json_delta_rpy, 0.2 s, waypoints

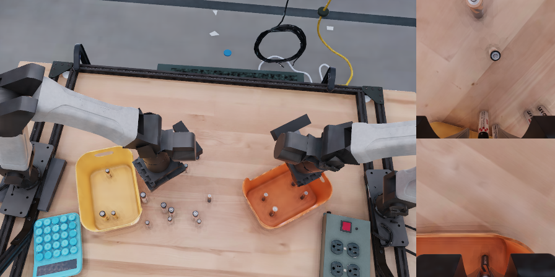R 45 -230 48, 29 16 -94, 53 -85 2, 11. L 7 150 43, 4 -4 -100, -78 -62 -1, 39. Camera -307 -7 967, 44 1 -90, 7 -100 2

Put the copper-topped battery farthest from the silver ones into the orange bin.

{"right": {"position": {"x": 0.0, "y": 0.1, "z": 0.0}, "grip": 0.00}, "left": {"rotation": {"roll": -0.1, "pitch": 0.0, "yaw": 0.0}, "grip": 0.48}}
